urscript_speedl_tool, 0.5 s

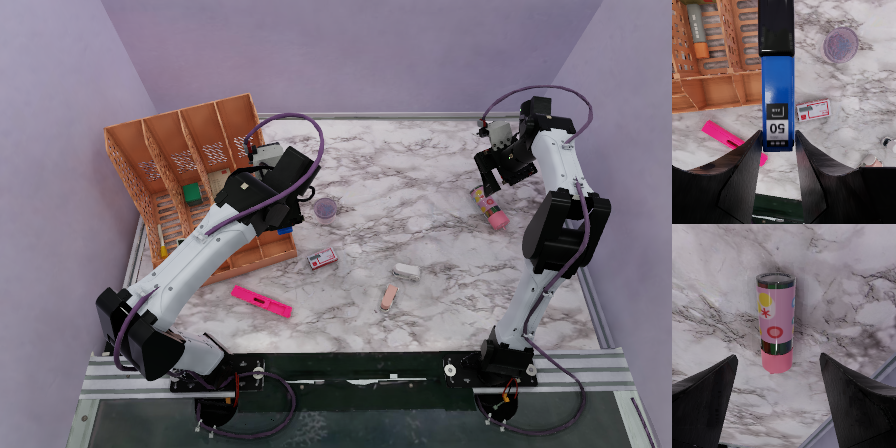R 426 855 584, -13 95 27, 90 -1 44, 74. L -102 735 423, -11 79 60, 97 -5 24, 28. Camera 961, 1 88 48, 100 -2 0

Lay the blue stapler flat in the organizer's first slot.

speedl(in_tool([0.001, -0.002, 0.000, 0.00, 0.00, 0.00]), a=5) # right
rq_move(36) # right
speedl(in_tool([0.003, -0.007, 0.009, 0.03, 0.00, -0.01]), a=5) # left
rq_move(255) # left
